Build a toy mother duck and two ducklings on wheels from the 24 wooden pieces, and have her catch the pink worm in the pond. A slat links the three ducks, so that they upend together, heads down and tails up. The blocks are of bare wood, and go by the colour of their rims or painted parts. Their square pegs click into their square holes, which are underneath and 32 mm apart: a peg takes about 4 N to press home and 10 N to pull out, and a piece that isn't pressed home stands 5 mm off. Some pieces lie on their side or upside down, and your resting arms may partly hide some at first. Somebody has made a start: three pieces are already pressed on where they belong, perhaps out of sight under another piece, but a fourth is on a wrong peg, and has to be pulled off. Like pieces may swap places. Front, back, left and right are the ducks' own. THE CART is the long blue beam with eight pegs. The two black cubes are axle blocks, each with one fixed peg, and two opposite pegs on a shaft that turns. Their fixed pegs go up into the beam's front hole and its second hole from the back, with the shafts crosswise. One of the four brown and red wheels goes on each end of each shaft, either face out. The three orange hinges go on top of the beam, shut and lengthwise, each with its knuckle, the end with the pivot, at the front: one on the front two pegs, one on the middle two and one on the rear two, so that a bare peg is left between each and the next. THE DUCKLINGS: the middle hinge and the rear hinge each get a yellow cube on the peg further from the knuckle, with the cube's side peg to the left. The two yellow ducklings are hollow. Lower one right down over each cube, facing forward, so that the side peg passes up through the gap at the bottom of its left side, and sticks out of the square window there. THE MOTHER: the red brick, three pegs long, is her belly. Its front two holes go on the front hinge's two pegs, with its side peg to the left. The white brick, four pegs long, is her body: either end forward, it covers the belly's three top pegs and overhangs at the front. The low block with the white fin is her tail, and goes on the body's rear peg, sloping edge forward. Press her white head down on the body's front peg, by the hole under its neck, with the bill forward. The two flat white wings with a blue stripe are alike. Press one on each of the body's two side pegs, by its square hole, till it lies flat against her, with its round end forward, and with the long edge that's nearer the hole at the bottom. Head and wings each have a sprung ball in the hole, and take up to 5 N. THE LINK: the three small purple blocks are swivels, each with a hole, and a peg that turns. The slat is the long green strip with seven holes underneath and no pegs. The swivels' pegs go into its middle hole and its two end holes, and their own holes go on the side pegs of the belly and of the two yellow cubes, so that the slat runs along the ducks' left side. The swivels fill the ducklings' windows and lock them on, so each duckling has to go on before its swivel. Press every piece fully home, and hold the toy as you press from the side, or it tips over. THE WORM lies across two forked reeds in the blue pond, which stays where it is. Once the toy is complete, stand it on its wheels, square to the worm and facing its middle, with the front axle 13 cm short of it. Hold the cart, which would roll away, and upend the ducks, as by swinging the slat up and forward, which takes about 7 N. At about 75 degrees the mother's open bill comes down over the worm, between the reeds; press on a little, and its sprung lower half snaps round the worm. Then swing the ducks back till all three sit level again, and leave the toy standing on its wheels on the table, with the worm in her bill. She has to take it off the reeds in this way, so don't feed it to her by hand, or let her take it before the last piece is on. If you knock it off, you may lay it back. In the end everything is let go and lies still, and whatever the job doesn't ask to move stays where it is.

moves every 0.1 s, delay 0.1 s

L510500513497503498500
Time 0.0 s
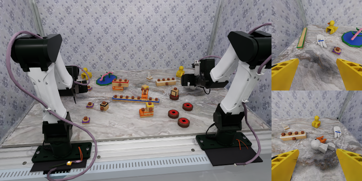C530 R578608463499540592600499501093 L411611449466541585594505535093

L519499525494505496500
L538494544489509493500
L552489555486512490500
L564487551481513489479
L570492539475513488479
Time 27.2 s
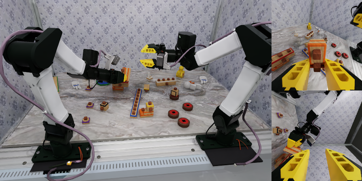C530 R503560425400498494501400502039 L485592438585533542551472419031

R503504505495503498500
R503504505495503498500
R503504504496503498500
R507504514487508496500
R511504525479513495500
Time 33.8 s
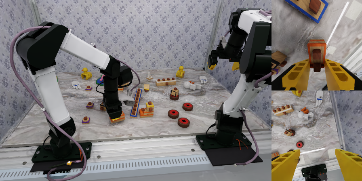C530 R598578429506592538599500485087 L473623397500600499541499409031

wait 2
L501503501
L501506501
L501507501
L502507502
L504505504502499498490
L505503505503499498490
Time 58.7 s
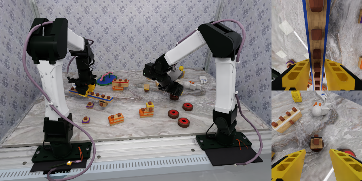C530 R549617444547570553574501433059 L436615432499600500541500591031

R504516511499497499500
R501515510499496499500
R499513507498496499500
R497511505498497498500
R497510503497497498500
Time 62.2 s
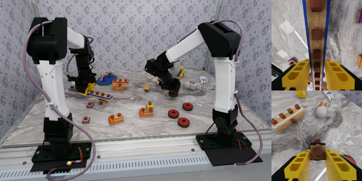C530 R549616448544575549581490442031 L436612432499600499541502591031

R498489487465465493490 L499424470513503499490
R495489486465463495490 L500417462516505498490
R493490485466460498490 L507434474519517498490
R493490484466459499490 L514454489521529498490
R493492482467457502490 L522477508522538499490
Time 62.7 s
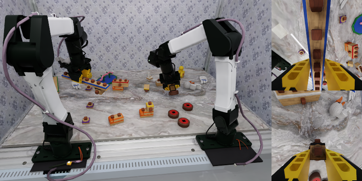C530 R548613445533589531594470487031 L436588423500599517547485587031

R491492482468457504490 L525490519523543500490
R490494480469455507490 L528493530526545502490
R489495480470455509490 L530488538531546502490
R488497480472454512490 L532483541535546503490
R487497480474454514490 L532480542537546504490
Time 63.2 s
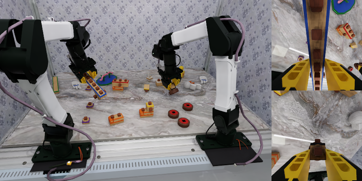C530 R546609442518598512590478538031 L443590425510595529579474556031

R486496480476453518490 L533477541538546505490
R484495481478453521490 L534475542540545506490
R483495482481454524490 L536472539542544508490
R482495483484454526490 L537469537543544508490
R481495484487455529490 L537465535545543509490
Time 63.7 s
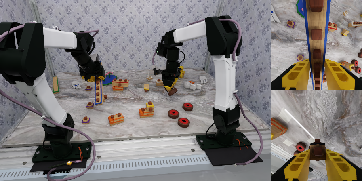C530 R543608438500600491559508580031 L453594434525585546596472501031

R479494486489456532490 L536462534547542509490
R479493488492457535490 L537461530548540510490
R478492490495458537490 L538458527549539511490
R478491491498460539490 L538455524551538512490
R478489492501462540490 L537452522552537512490
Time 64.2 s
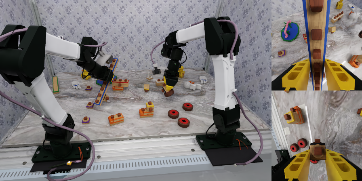C530 R538608435477594474507528596031 L464595441541571558585493449031

R479487494503466539490 L536452518553536512490
R480485495505470538490 L536451515554535512490
R480484496505475535490 L536453510555533512490
R481484496506479532490 L536454507555531512490
R478486492504484527490 L535455503556530513490
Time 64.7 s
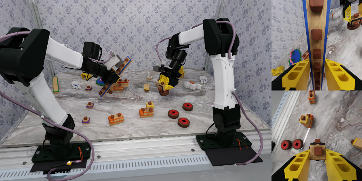C530 R533606436453581464457514589031 L476591443558549565552539424031

R475487489503488523490 L534454501557528512490
R480490489500493517490 L533453498559526512490
R485493491499496512490 L533453495560525511490
R488495492498498509490 L532455492560523511490
R490495493498498508490 L531456491561521509490
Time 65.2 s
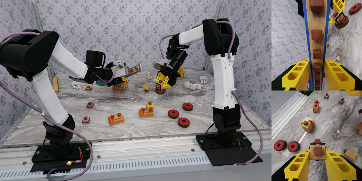C530 R530604435445574462446502584031 L487590440572530562517580442031

R490496493498499507490 L532464495558518507490
R491496493498499507490 L532471499555516505490
R492496494498499506490 L529481507544511502490
R494496497499500505490 L525485513534507498490
R496496500500500503490 L521484516527504495490
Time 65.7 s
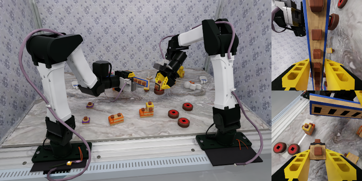C530 R528603434442571460444501583031 L497597440582516555496597477031

R498498500 L519479518524503493490
L516474518523502492490
L514474516521501492490
L512475514519501492490
L511477512518501492490
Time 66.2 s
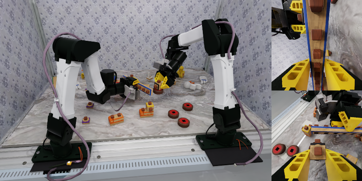C530 R527603433440569460444500583031 L503607443584513553494599485031

L508474510516500493490
L506472508514500494490
L504471507512500494490
L504471507512500494490
L504471507512500494490
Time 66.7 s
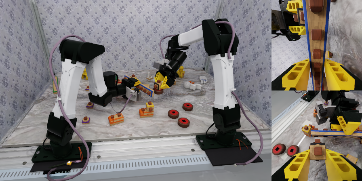C530 R527603433440569460444500583031 L504608444584509553495599490031

L504470507512500494490
L503472506511500494490
L502478503509500496490
L501486501506500497490
L500492500504500498490
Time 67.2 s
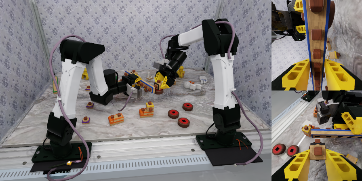C530 R527603433440569460444500583031 L505602446584502553500600498031

L500495500
hold
hold
L500503500
L500503500
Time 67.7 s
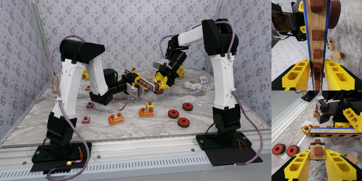C530 R527603433440569460444500583031 L505600446585498553501600501031

L500502500
L500502500
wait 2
R498498498502500499490
R495496496503501498490
R495496496503501498490
R498497496
R501501498
R503504498498502498490
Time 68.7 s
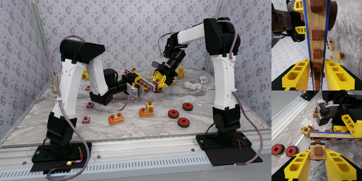C530 R525601433441572463443496582031 L505600446585498553501600501031

R502504498497502499490
R502504498497502499490
R502503498
R502502499
hold
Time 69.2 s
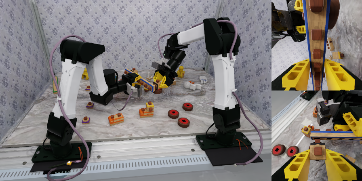C530 R525602432442572462444498583031 L505600446585498553501600501031

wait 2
R497500498500499500490
R495500496500498500490
R495500496
R496500497
R497500497
R498500498
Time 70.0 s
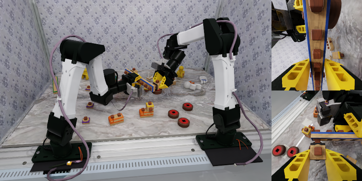C530 R525602432442572462444499583031 L505600446585498553501600501031

R498500498
R498499498
R498499498
R498499499
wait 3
R496498496499499502490 L499499502500499500490
R493497493498499503490 L499499503500498500490
R491496491497500504490 L499498504
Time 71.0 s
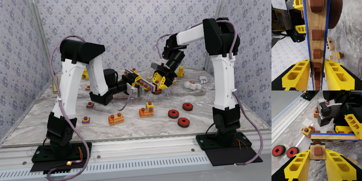C530 R524602431442572461443499582031 L505600446585499553501600500031

R492495492497500504490 L498498504
R490494491496500505490 L498496505501497500490
R488492489496500506490 L498495506501496499490
R486491487495500506490 L498494507502496499490
R484490485495500507490 L497493508502495499490
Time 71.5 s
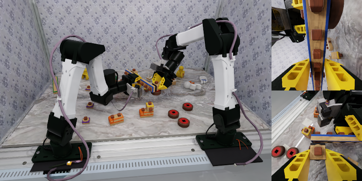C530 R524603431442572462444499583031 L506601446585500553501600499031

R484489485494499508490 L497493509502495499490
R485489486495499508490 L497493508502495499490
R486489487495499508490 L497493509502495499490
R486489487495499508490 L497493509502495498490
R487489487495498508490 L497493508501495498490
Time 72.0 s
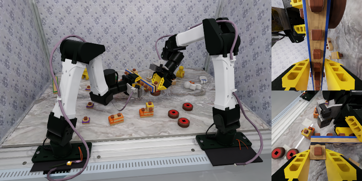C530 R523603430442572462445500583031 L506601446585500553500600500031

R487489487495498508490 L497493508501495498490
R487489487495498508490 L497493508502495498490
R487489487495498508490 L497493508502495498490
R487489487495498508490 L497493508502495498490
R493494493497499504490 L499496504501498499490
R500500500500500500490 L500499500500500500490
R500500499500500500529
R499500499500499500528
R499500499500499501525
L500497500
L500496500
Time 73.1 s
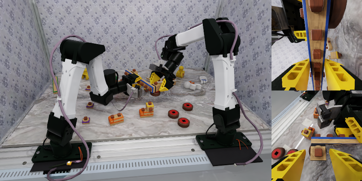C530 R523603430442572462445500583058 L506602446584501554500600499031

L500496500
R503496502 L500496499
R506492504 L500496499
R511485507 L500496499
R515479510 L500496500
R524476513498505497500 L500496500
R531478512496510493500 L500496500
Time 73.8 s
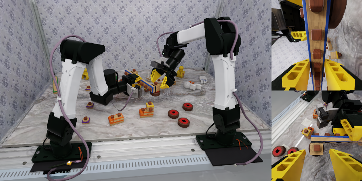C530 R524600432441572463444497583059 L506602446584501554500600499031

R542483509493521486516 L491490500
R550484509492530481516 L482484500
R556483508492538478513 L469475498
R558486504491543477505 L457470495
R558493501489546477500 L456474491498501501490
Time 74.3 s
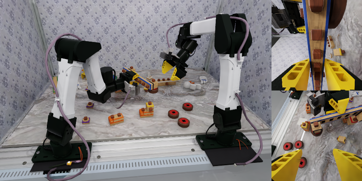C530 R539591438442579480473505596078 L500596447583499556501600501031

R557497501489548478500 L461481486497503501490
R557497503490549480500 L470491483495504502490
R557497504493550482500 L475498483494504502490
R556496503495551484500 L485504486493504502490
R556495503497552485500 L493507489494504501490
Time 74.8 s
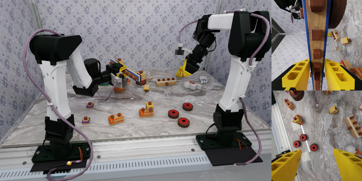C530 R559586437455589500531516594079 L486586445582497557501600504031

R555494502499552486500 L497509492494504501490
R555494503501553487500 L497510493495503501490
R555494500502553489500 L496509494495502501490
R555493500503553490500 L496508494495501500490
R553492499505552491500 L497506496496501500490
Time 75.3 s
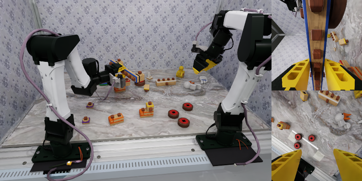C530 R577583433473594520582511557079 L485587444583499555500600501031

R552492498506551491500 L498502497
R546493498507546492500 L499499499
R542493499507541493500
R536494501507534494500
R533494502507530494500
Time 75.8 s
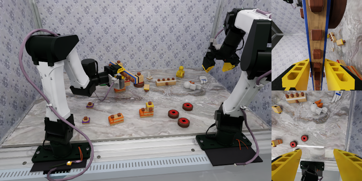C530 R590580427493595532600505507079 L485588443584501554500600499031

R513503508505514494500
R495512513504500494500
R472525515502485494500
R456532516502475495500
R448535511504470495500
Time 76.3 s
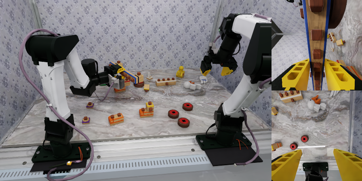C530 R585586426494595530600505505079 L485588443584501554500600498031

R446534508505468495500
R446534500507466495500
R447534496507466496500
R450536488507465497500
R451536483507465497500
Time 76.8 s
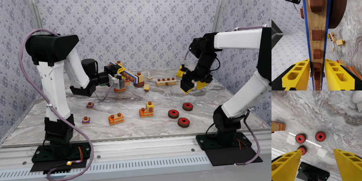C530 R563601419484597519588505547079 L485588443584501554500600498031

R458533481508467498500
R463529482508470500500
R474525495509480501500
R480522505509487502500
R486513513509494502500
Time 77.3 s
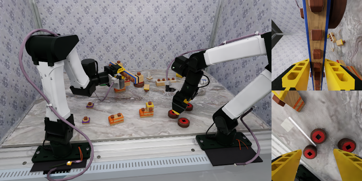C530 R548617404481598509558504581079 L485588443584501554500600498031

R490507515508497502500
R493503515507499501500
R495503513505499500500
R496503512505499499500
R497503511504499499500
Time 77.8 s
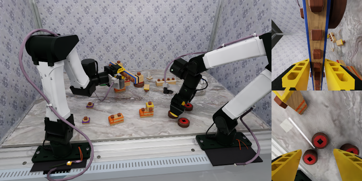C530 R546620405478597511556503583079 L485588443584501554500600498031

R498502510504500499500
R499500507504500499500
R500500505
R501500503
hold
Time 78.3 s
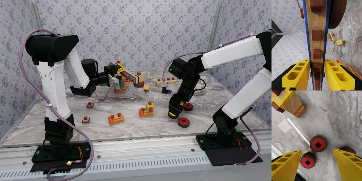C530 R545620407478596515555500584079 L485588443584501554500600498031

hold
hold
hold
R499507500
R498514501
R496519502499501500500
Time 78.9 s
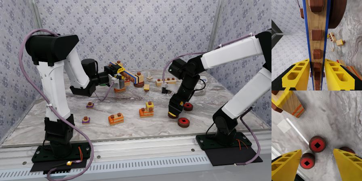C530 R545621408479597515555499584079 L485588443584501554500600498031

R494519503
R493514505
R493511506502502503500
R494505505502502503500
R495502503501502502500
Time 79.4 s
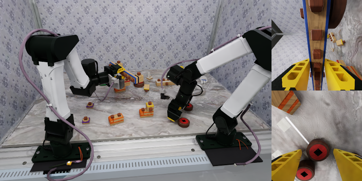C530 R544628408480597513555500584079 L485588443584501554500600498031

R496500502
R497500501
hold
hold
R499499500500502501460
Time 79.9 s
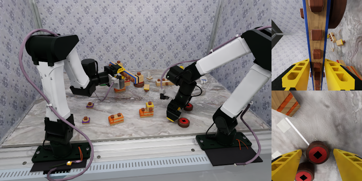C530 R543629409479597514555500584079 L485588443584501554500600498031

R499499500500501501460
R500500500500501501460
R500500500500500500460
R500500500500500500460
R500500500500500500460
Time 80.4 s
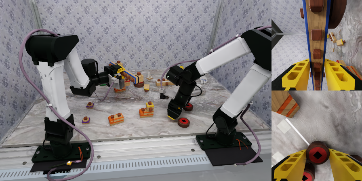C530 R543628409478597515556500583051 L485588443584500554500600499031

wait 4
R500489500
R500477500
R499458500
R498440502
R489432507500496500490
R484433508498493498490
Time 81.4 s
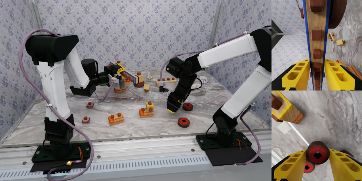C530 R541617411476596517556499583051 L485588443584500554500600499031

R478440509496489496490
R474447509495486494490
R472452508494484494490
R469452508495483494490
R466452506495482495490
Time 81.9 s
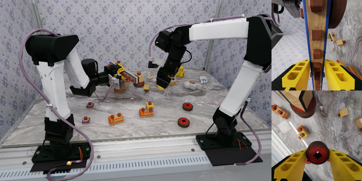C530 R527592421474595517547497588051 L485588443584500554500600499031

R464454504495480496490
R469462499494481495490
R475469496493482495490
R484485490493484495490
R491497488493487495490
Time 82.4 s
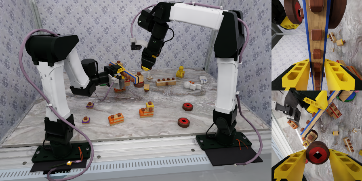C530 R509575429472595514529495596051 L485588443584500554500600499031

R500503485493490495490
R501501488494493497490
R502498491496495499490
R501497492496496500490
R501497492496496500490
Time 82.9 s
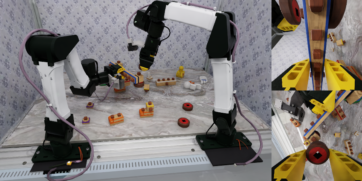C530 R508575428475596509522497597051 L485588443584500554500600499031

R501497492496496500490
R501498494497497500490
R501500496
R501501498
hold
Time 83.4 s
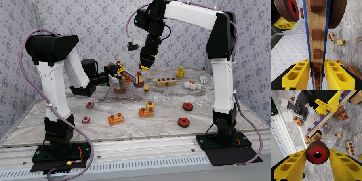C530 R508574426474596505519500598051 L485588443584500554500600499031

hold
hold
hold
R494502502
R487504503501501499490
R484508504
